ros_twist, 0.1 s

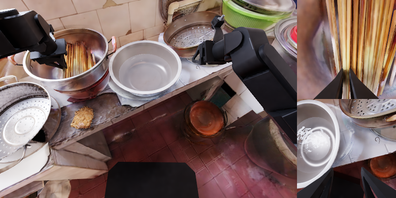R 597 -165 167, 48 30 -82, 23 -95 -21, 49. L 575 352 148, 12 4 -99, 29 -96 0, 10. Base. Camera 217 26 520, 50 0 -86, 1 -100 0

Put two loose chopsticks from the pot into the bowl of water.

right_twist: {linear: {x: 0.000, y: 0.000, z: 0.000}, angular: {x: 0.00, y: 0.00, z: 0.00}}
right_gripper: {position: 0.050}
left_twist: {linear: {x: 0.013, y: -0.004, z: 0.043}, angular: {x: 0.00, y: -0.06, z: -0.02}}
left_gripper: {position: 0.008}
cmd_vel: {linear: {x: 0.000, y: 0.000}, angular: {z: 0.00}}
